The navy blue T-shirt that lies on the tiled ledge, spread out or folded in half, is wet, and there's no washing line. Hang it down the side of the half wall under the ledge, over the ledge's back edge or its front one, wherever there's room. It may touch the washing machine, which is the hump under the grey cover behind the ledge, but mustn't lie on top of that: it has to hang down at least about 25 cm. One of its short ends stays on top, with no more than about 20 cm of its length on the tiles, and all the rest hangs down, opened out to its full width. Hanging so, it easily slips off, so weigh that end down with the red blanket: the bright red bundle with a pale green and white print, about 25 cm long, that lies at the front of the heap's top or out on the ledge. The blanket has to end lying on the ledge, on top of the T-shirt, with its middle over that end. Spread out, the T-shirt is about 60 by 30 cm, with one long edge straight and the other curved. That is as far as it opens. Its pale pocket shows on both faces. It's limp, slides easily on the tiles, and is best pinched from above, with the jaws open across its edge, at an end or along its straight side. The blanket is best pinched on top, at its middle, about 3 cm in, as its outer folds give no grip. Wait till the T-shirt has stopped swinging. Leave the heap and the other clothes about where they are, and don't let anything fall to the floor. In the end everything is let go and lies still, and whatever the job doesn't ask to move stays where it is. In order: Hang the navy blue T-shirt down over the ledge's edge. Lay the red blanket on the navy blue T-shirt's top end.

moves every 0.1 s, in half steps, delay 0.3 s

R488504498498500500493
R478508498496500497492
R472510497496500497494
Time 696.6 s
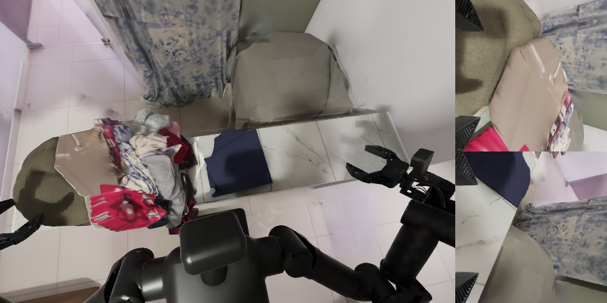C573 R624672300451559564579500561103e625670193 L355673256531559575593496464104e382682164

R472512495
R472512495498500498500
R472510497497500495500
R470510496
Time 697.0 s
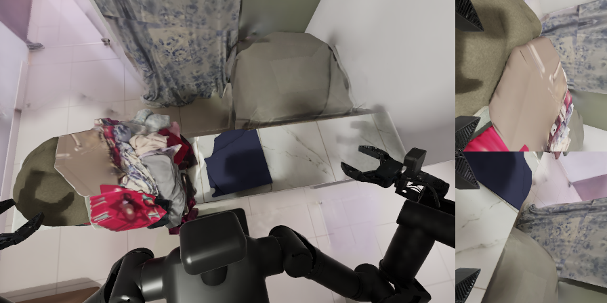C573 R620674300451561562579501561096e624671192 L355673256531559575593496464104e382682164

R472510497496500497500
R472510495496500497492
R472510497496500497492
R472508497496500497494
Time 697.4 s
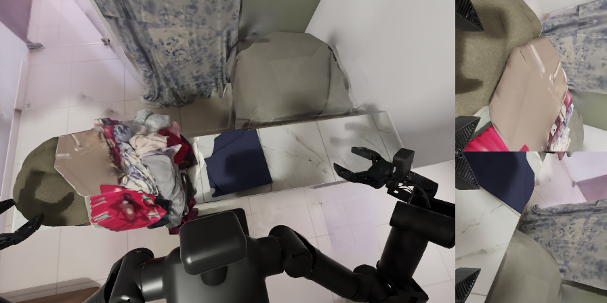C573 R615676299453563561579500561096e624672191 L355673256531559575593496464104e382682164

R472508497
R470508496499500496500
R470510496497500495500
R472510495
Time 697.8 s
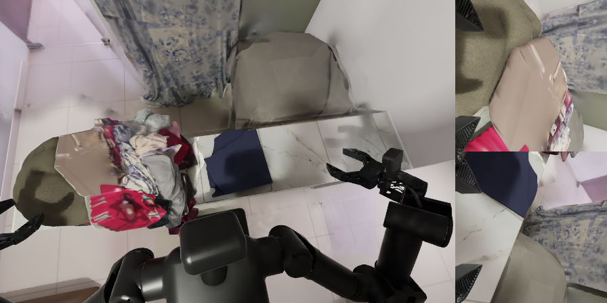C573 R610678298453565560579501561088e624672191 L355673256531559575593496464104e382682164

R472508497498500498500
R472510497496500497492
R472510497497500495492
R472508497499500496494
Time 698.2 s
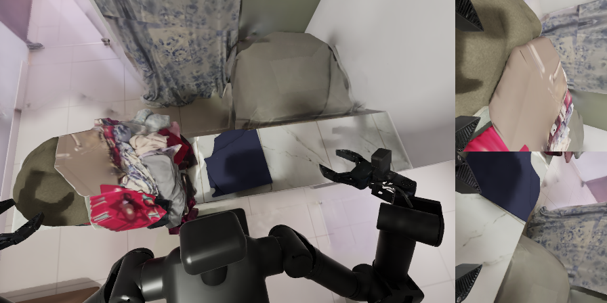C573 R604681298455568558580501560088e624673192 L355673256531559575593496464104e382682164

R470508496499500496500e502488498
R472508499496500497500e502482498
R474510497495500495500
R474512495
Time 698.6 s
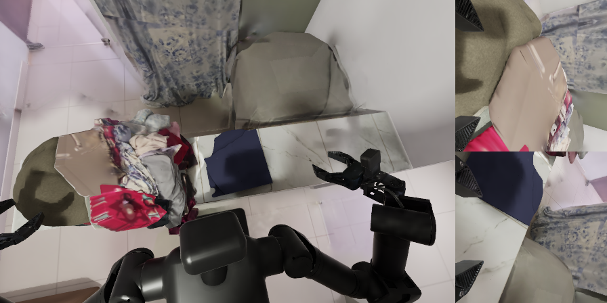C573 R598683297457570557580501560081e624673193 L355673256531559575593496464104e382682164

R472510497498498498500
R472510497496500497492e502480498
R470510496497500495492e505472497
R476510496497500495494
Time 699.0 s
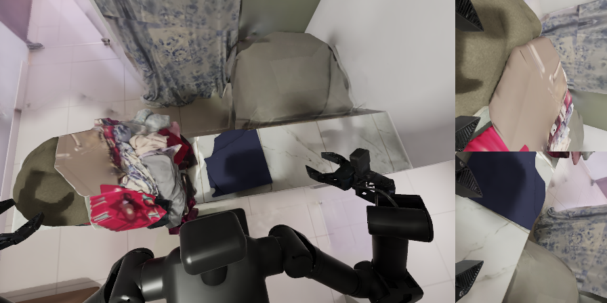C573 R593685296458572555580501560081e625671194 L355673256531559575593496464104e382682164

R474512495496500497500
R474510497496500497500e504476501
R472508499497500495500e503464494
R476514496495500495500
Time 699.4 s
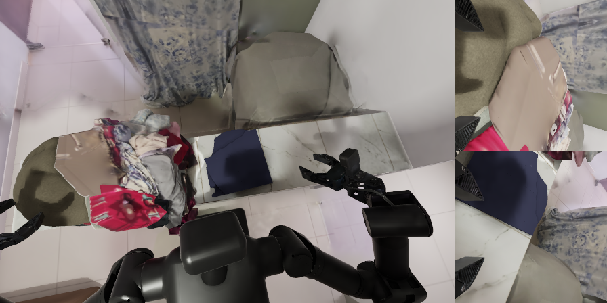C573 R587687295459574553580501560074e625668194 L355673256531559575593496464104e382682164

R476512496
R476512498496500497492
R474512497497500495492e498454489
R474512495495500495494e497444485
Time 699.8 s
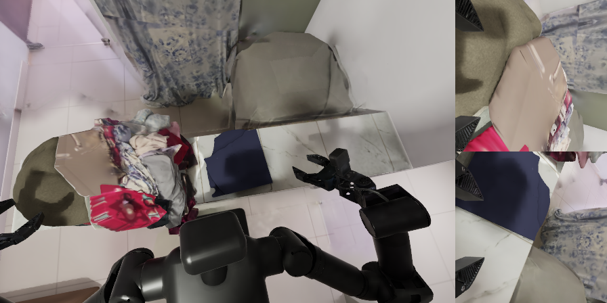C573 R581689295461576552580501560074e626664195 L355673256531559575593496464104e382682164

R477518492493500495500
R475516493494500497500
R472514495496500497500e498466500
R474514497e498460500
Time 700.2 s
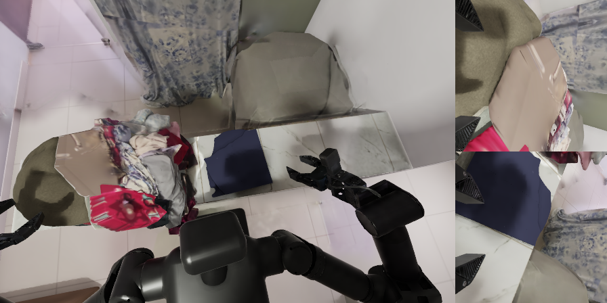C573 R576691294462578550580501559066e626657194 L355673256531559575593496464104e382682164

R475516493495500495500
R475516493495500495492
R472514495495498495492
R472514495494500497494
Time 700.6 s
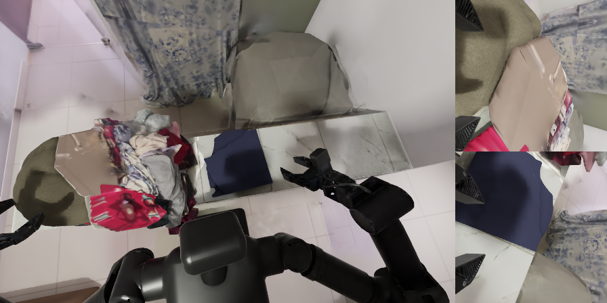C573 R571693294464579549581501559066e626651195 L355673256531559575593496464104e382682164

R472512497
R472514495496498497500
R471514494496498497500
R471514494496500497500
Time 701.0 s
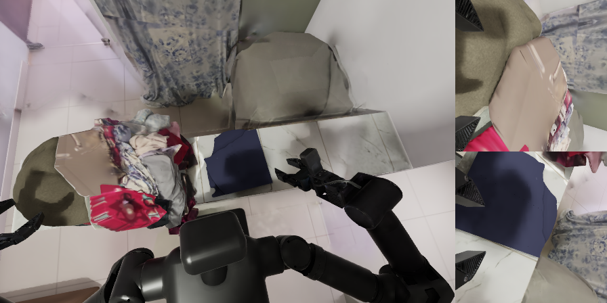C573 R565696293466582547581501559059e627646198 L355673256531559575593496464104e382682164

R472514495495500495500
R472514495495498495492
R471514494496498497492
R471514494496500497493
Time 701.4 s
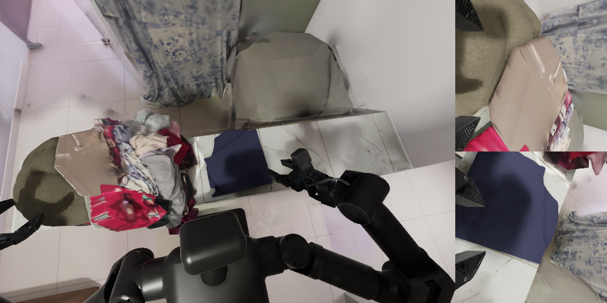C573 R560698292467583545581501558059e627643202 L355673256531559575593496464104e382682164

R471514494
R471514494494498497500
R471514492494498497500
R470512496
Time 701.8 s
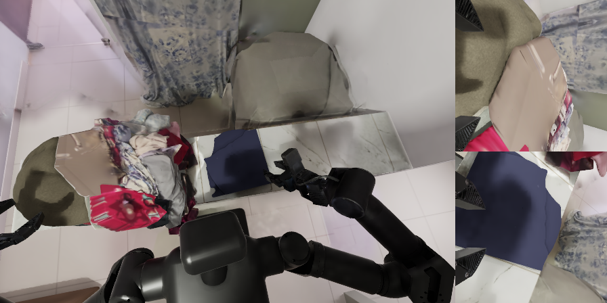C573 R554700292469585543581500558051e628641209 L355673256531559575593496464104e382682164

R472512495496500497500
R471514492494500497492
R471514494494498497492
R471514494496498497494
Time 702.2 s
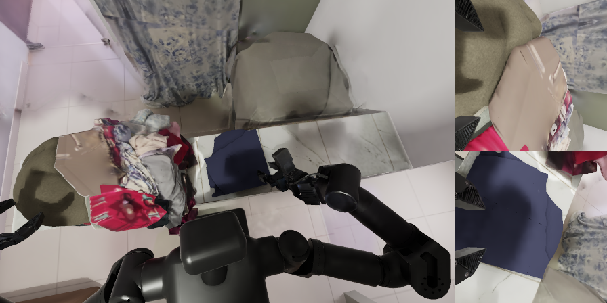C573 R549702291471586541581500558051e628640216 L355673256531559575593496464104e382682164

R469514494496498499500
R469514492496498499500
R469514494494500499500
R469514494
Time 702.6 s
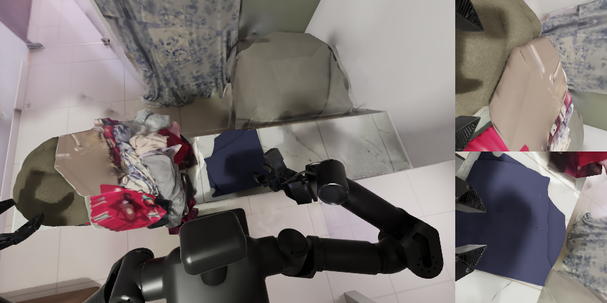C573 R544704290473588539581500558044e629642226 L355673256531559575593496464104e382682164

R469512494496498499500
R471512494496498497492e487568567
R467514494496498499492
R467514494494500501494
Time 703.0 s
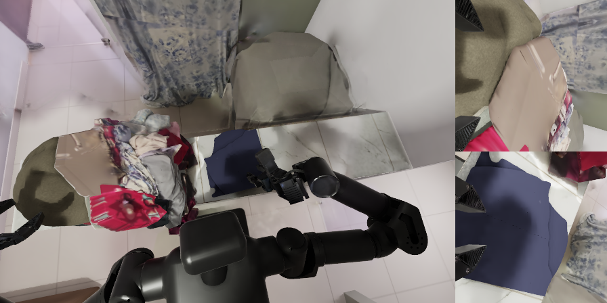C573 R538707289474589537582500558044e628650237 L355673256531559575593496464104e382682164

R468512496
R468512496496500499500
R471512494
R469512494496498499500e478516539
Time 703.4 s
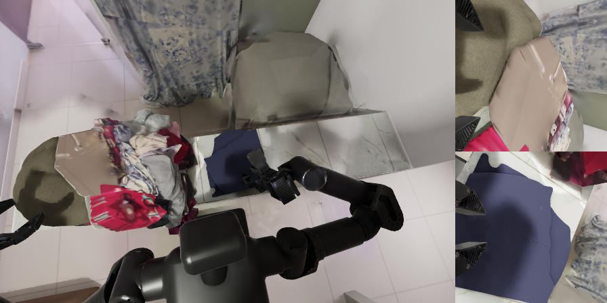C573 R533709288476591534582500558036e625661248 L355673256531559575593496464104e382682164

R472510497e479504535
R474510499498500498494
R474512499498500498494
R472516495498500498495e480500529
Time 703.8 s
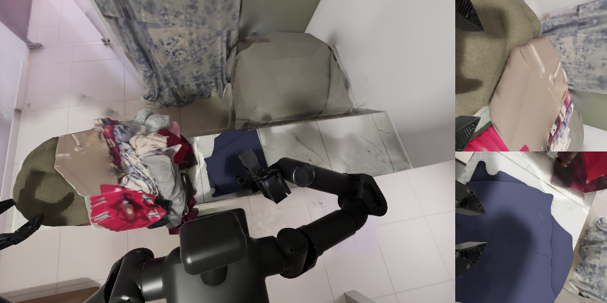C573 R527712287476592532581501558036e620668256 L355673256531559575593496464104e382682164

R474516497e485490526
R474514495498498498500
R472514495
R474516497e481496525
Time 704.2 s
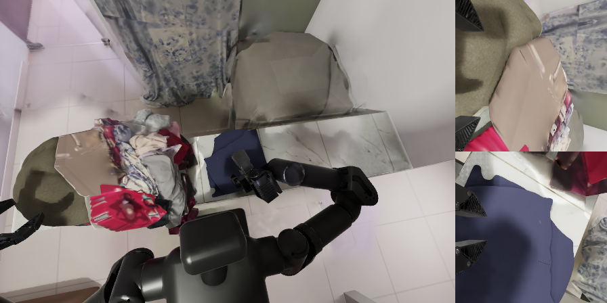C573 R522715287478593531582500557031e616670263 L355673256531559575593496464104e382682164

R478514498498502500500e486486522
R480514496
R476516496
R477520494498498498500
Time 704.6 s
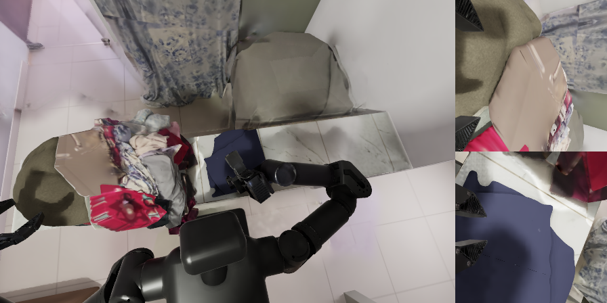C573 R517718286479593529582501558031e612671267 L355673256531559575593496464104e382682164

R477522492e481484523
R476522496e484476521
R482516501
R478518496498500500500
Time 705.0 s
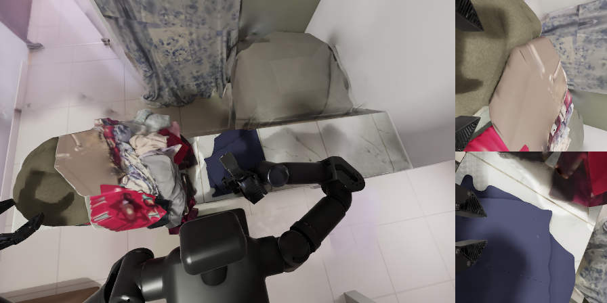C573 R513722285479593529582500558031e608671271 L355673256531559575593496464104e382682164

R478518496
R482520497e482480519
R485520495e486472518
R490514500
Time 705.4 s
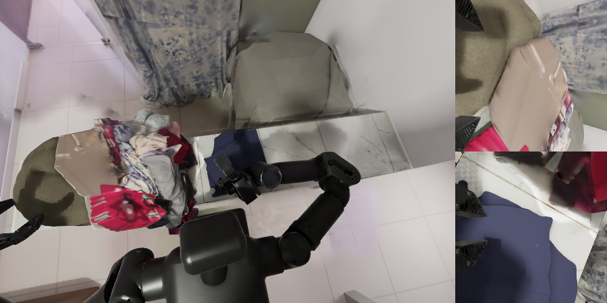C573 R508725285480594529582500558031e605669275 L355673256531559575593496464104e382682164

R488512498
R488512498
R490514498e488480512
R491512496e488474512
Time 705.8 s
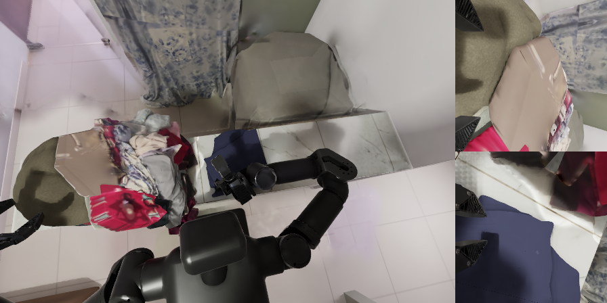C573 R505729284480594528582500557031e602667278 L355673256531559575593496464104e382682164

R494506501
R492506499
R492508499
R494508499e490480508
